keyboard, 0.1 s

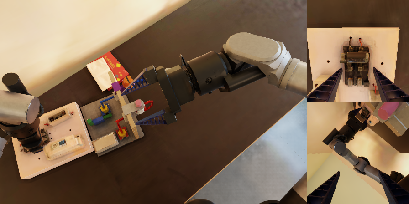R -51 515 178, -92 24 -31, 39 67 -64, 84. L -392 758 151, -24 97 -10, -42 -1 91, 69. Camera 810, 0 94 35, 100 0 0

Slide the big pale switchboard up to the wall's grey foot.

L> d4 r10
